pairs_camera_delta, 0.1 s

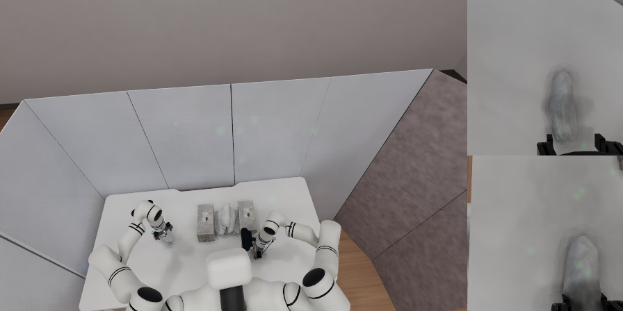R 106 477 1224, -13 63 76, -9 -77 63, 38. L -339 380 1218, -8 53 84, 75 -53 40, 62. Camera 1291, -2 -63 -78

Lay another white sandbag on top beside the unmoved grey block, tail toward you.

R: position x=-1 y=-20 z=-21 rotation rx=+0.1 ry=+0.3 rz=+0.5 grip=-38 | L: position x=+0 y=+0 z=+0 grip=+1
